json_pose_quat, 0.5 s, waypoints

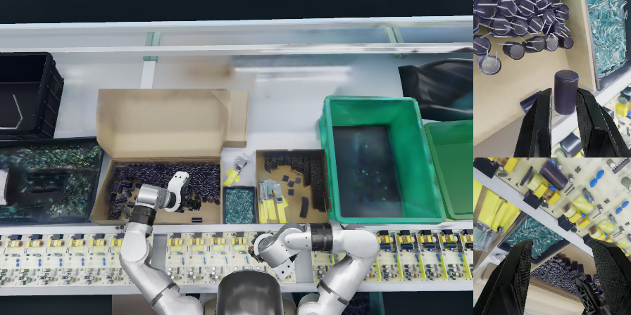R 180 -34 164, 22 15 -96, -66 75 -3, 45. L 313 154 90, 6 -57 -82, -28 -80 54, 17. Camera 78 21 1006, 39 0 -92, -1 -100 -1
{"right": {"position": [0.180, -0.034, 0.164], "rotation": [0.129, -0.351, 0.927, 0.033], "gripper": 0.045}, "left": {"position": [0.313, 0.154, 0.090], "rotation": [0.293, 0.945, -0.126, 0.073], "gripper": 0.017}}

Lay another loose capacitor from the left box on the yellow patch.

{"right": {"position": [0.186, -0.023, 0.214], "rotation": [0.242, -0.561, 0.791, 0.031], "gripper": 0.046}, "left": {"position": [0.285, 0.050, 0.129], "rotation": [0.577, 0.797, -0.172, 0.048], "gripper": 0.012}}
